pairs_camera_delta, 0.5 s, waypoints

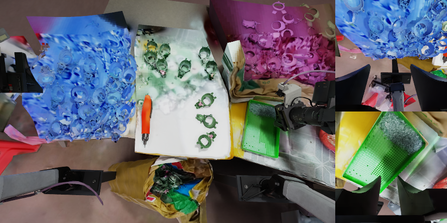R 454 41 605, -5 -4 100, 92 -39 3, 34. L -430 -70 445, 1 -11 99, 100 1 0, 87. Camera 705, 0 -34 -94

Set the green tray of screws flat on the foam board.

R: position x=+61 y=+1 z=+10 rotation rx=+1.9 ry=+0.3 rz=+21.9 grip=-1 | L: position x=+0 y=+0 z=+0 rotation rx=+0.1 ry=+0.0 rz=+0.0
